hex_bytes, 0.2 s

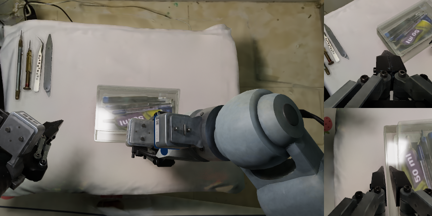R -6 634 46, -50 86 1, 2 0 100, 9. L -129 550 70, 36 76 53, 83 0 -56, 0. Camera 701, 8 98 18, 100 -8 0

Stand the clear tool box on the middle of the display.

84A8096477FD7F17FEEAC800800800800800800FFF
